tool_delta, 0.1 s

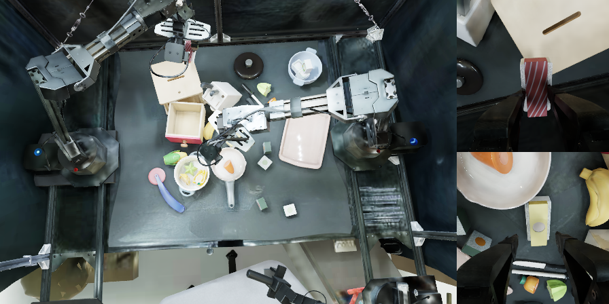R 13 901 263, 5 100 6, -74 -1 67, 40. L -129 789 517, -1 100 0, -99 -1 14, 24. Camera 981, -1 97 23, 100 1 0

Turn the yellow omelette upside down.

R500500500500500500499 L570516500499497498476
